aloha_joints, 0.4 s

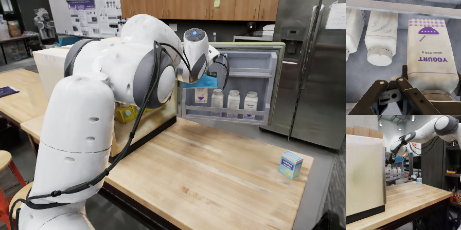R joints -19 22 25 -94 4 156 -19, 808 48 277, 64 18 -75, -28 96 -1, 57. Camera -130 -322 622, 78 44 -44, 47 -88 -4
[-0.339, 0.376, 0.433, -1.649, 0.069, 2.725, -0.333, 0.65]

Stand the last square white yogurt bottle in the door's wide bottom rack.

[-0.299, 0.595, 0.442, -1.401, 0.023, 2.608, -0.419, 0.20]
